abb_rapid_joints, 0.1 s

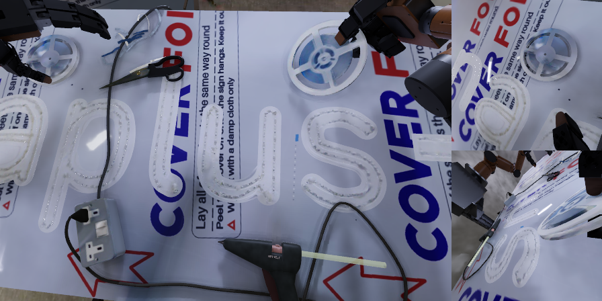R joints 137 -54 55 74 26 -59 -99, 628 -403 68, -40 76 -51, -37 38 85, 0, tips -102 -85 138, -89 -99 130, -52 -91 109, -37 -91 43, -19 -109 35. L joints -105 -61 -114 95 -78 -66 -124, 556 293 96, -16 15 -98, 93 -29 -20, 151, tips -95 46 167, -182 207 116, -160 232 111, -37 91 41, -19 109 34. Camera 227 -194 558, 24 9 -97, 8 -99 -7
T_ROB_R: MoveAbsJ [136.5,-54.4,55.2,74.0,26.2,-58.8,-98.9], vmax, fine, tool0;
T_ROB_R: g_MoveTo 0.0;
T_ROB_R: Set_thumb [-102.2,-84.6,137.7];
T_ROB_R: Set_index [-89.2,-99.4,130.2];
T_ROB_R: Set_middle [-51.8,-90.6,108.7];
T_ROB_R: Set_ring [-37.4,-90.6,42.8];
T_ROB_R: Set_little [-18.7,-109.1,35.1];
T_ROB_L: MoveAbsJ [-104.7,-60.8,-113.8,94.7,-78.2,-66.4,-124.3], vmax, fine, tool0;
T_ROB_L: g_MoveTo 150.9;
T_ROB_L: Set_thumb [-94.6,46.3,166.8];
T_ROB_L: Set_index [-182.2,206.8,115.8];
T_ROB_L: Set_middle [-159.6,231.9,111.3];
T_ROB_L: Set_ring [-37.4,90.7,41.2];
T_ROB_L: Set_little [-18.7,109.2,34.0];

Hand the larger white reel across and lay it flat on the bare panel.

T_ROB_R: MoveAbsJ [136.7,-54.5,55.3,74.1,27.0,-59.2,-99.1], vmax, fine, tool0;
T_ROB_R: Set_thumb [-101.9,-84.2,138.2];
T_ROB_R: Set_index [-89.1,-99.4,130.8];
T_ROB_R: Set_ring [-37.7,-90.8,42.3];
T_ROB_R: Set_little [-19.0,-109.3,34.7];
T_ROB_L: MoveAbsJ [-97.6,-58.0,-121.1,91.4,-86.6,-69.7,-116.0], vmax, fine, tool0;
T_ROB_L: g_MoveTo 150.4;
T_ROB_L: Set_thumb [-94.4,45.8,167.0];
T_ROB_L: Set_index [-182.6,207.1,115.2];
T_ROB_L: Set_middle [-159.7,232.0,111.1];
T_ROB_L: Set_ring [-37.2,90.7,41.8];
T_ROB_L: Set_little [-18.9,109.4,33.9];
